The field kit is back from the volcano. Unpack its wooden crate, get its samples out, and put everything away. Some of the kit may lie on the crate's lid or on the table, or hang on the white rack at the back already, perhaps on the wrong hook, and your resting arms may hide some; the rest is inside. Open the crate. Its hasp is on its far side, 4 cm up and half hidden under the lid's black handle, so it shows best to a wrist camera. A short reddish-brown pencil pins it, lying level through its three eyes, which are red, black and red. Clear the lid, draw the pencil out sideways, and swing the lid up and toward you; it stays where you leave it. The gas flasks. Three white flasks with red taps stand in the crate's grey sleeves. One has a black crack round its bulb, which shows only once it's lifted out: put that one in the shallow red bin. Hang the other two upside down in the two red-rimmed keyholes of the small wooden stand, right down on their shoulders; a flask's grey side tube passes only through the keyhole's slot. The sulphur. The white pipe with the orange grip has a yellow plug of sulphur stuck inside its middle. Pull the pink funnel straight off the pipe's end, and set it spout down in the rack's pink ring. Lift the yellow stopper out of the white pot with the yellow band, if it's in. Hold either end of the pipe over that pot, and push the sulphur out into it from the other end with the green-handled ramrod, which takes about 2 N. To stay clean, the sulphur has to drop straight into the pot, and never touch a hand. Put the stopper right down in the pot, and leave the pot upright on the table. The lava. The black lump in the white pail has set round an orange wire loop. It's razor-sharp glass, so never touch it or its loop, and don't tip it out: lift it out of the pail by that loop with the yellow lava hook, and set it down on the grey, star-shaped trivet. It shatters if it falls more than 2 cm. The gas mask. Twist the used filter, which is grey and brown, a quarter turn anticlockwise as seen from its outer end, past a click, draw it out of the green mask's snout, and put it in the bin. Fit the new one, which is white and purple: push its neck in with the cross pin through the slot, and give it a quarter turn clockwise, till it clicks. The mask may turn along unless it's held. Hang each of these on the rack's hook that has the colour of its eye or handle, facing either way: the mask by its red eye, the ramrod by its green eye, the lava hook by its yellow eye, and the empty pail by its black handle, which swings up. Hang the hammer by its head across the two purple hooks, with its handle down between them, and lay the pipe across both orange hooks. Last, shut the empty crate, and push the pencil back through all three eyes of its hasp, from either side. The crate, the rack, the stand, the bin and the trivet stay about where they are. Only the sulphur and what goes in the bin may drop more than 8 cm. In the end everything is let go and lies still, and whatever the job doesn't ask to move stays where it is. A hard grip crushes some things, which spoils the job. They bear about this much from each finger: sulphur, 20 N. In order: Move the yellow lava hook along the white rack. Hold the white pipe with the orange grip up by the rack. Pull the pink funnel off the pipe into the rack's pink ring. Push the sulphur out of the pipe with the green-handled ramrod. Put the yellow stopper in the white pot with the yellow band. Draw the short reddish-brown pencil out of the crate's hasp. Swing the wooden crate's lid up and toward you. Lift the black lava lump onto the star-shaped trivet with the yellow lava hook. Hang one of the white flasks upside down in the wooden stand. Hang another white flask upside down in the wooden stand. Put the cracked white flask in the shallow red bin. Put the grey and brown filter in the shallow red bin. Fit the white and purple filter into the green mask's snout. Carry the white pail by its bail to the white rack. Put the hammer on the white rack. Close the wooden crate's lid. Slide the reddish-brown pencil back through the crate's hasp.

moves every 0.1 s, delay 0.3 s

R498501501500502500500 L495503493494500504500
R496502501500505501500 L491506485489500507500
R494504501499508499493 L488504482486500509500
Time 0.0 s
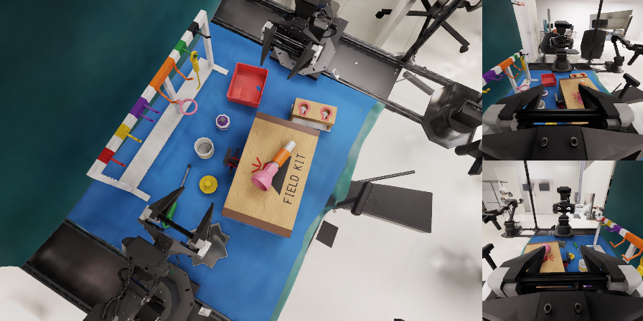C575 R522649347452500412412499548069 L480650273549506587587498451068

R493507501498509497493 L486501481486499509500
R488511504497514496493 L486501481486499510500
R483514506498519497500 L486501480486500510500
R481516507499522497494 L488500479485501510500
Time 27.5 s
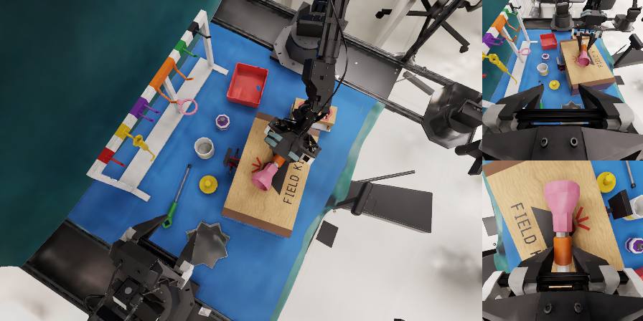C575 R531697305472590465421499561031 L471655259542550576588500452068

R500469500
R500456498
R500453497
R500467497
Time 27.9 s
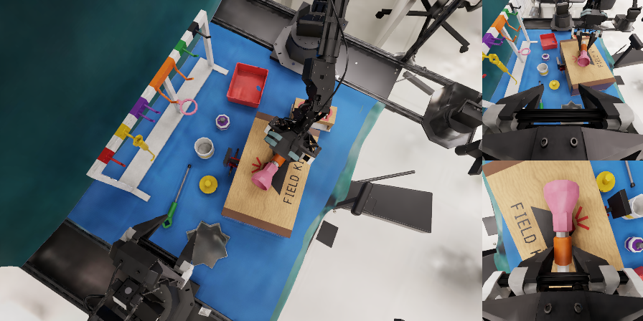C575 R531695306472590466421499562031 L471655259542550576588500452068

R500482498
R500492498
R500493498
R500494497
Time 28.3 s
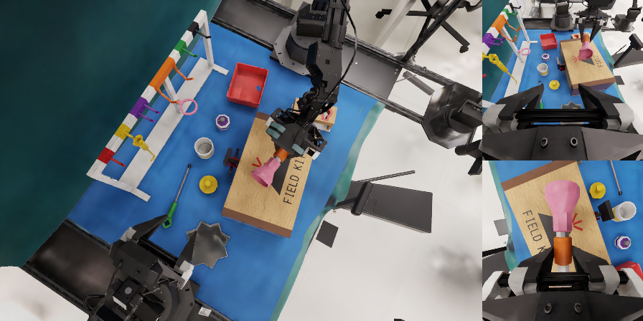C575 R531684306472590466421499562031 L471655259542550576588500452068

R500494497
R500495498
R500497499
R500498499
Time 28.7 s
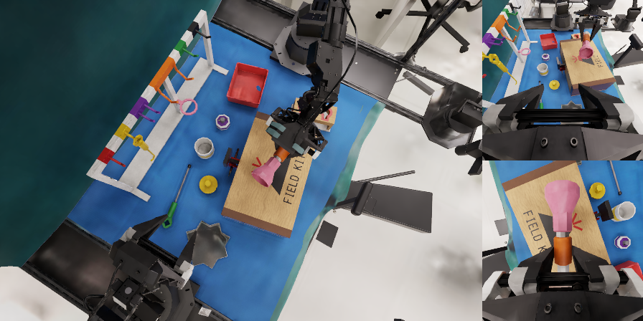C575 R531683306472590466421499562031 L471655259542550576588500452068

hold
hold
hold
R500496499497507500490 L506497507496495495500
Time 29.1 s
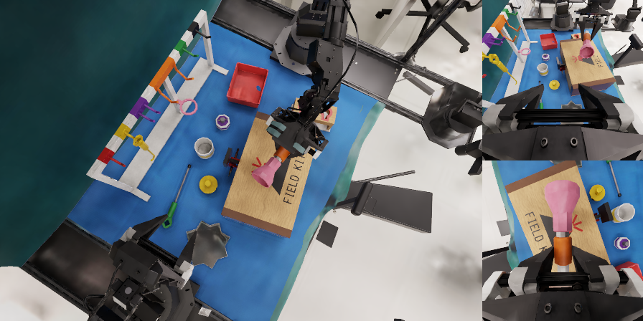C575 R531682305472589465421500562031 L471655259542550576588500452068

R500491497492513500490 L513495514492490489500
R501487496489517500490 L518491518492490486500
R503487496489516501490 L518488520493489486500
R503489498490516501490 L517486522493487485500
R502490499490516501490 L518486521493488485500
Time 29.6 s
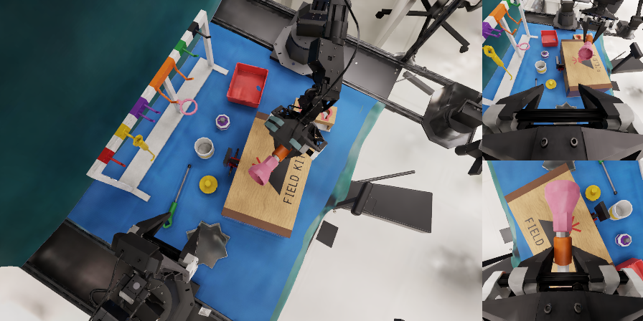C575 R530680305469588464427503568031 L472656261540552575590491458068

R501491499491517501490 L519486521493488485500
R500491499491517501490 L517486521493488485500
R501490498491517501490 L518485521493488485500
R501489497490517501490 L518486521493488485500
